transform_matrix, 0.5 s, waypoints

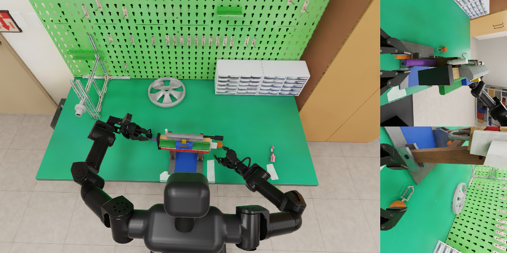R 514 -180 100, 71 59 -38, 68 -72 17, 69. L 524 252 249, -3 -86 -50, -100 4 0, 29. Camera -151 -29 1428, 54 2 -84, 4 -100 0
right matrix: 0.172 0.678 0.714 0.514 0.376 -0.715 0.589 -0.180 0.911 0.168 -0.378 0.100; gripper: 0.069
left matrix: -0.016 -0.999 -0.033 0.524 -0.502 0.037 -0.864 0.252 0.864 0.003 -0.503 0.249; gripper: 0.029

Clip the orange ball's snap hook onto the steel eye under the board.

right matrix: 0.289 0.818 0.498 0.576 0.412 -0.576 0.706 -0.234 0.864 0.001 -0.503 0.051; gripper: 0.070
left matrix: -0.016 -0.999 -0.033 0.524 -0.503 0.036 -0.863 0.252 0.864 0.002 -0.504 0.249
